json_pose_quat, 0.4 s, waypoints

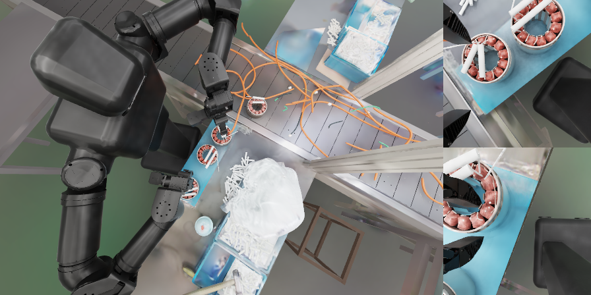R 213 -217 34, 0 0 -100, -5 100 0, 48. L 307 85 112, 0 0 -100, -55 84 0, 94. Camera 371 -159 825, -4 18 -98, 98 21 0
{"right": {"position": [0.213, -0.217, 0.034], "rotation": [0.001, -0.026, 1.000, 0.000], "gripper": 0.048}, "left": {"position": [0.307, 0.085, 0.112], "rotation": [0.001, 0.285, -0.959, -0.001], "gripper": 0.094}}

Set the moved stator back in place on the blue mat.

{"right": {"position": [0.214, -0.218, 0.061], "rotation": [0.002, -0.027, 1.000, 0.000], "gripper": 0.050}}
